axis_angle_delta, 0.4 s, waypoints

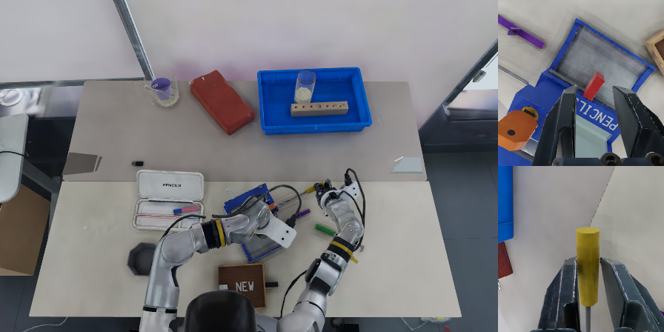R 404 -277 47, 69 14 -71, -66 -28 -70, 16. L 262 -111 120, -1 -23 -97, -79 60 -13, 26. Camera 36 -45 1039, 42 -3 -91, -7 -100 0

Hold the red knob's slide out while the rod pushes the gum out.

right position: 0.0 0.0 0.0; rotation: -0.75 0.14 -0.65 0.1; gripper: 0.0
left position: 1.1 1.2 -2.0; rotation: 0.57 -0.37 -0.74 31.9; gripper: 2.6
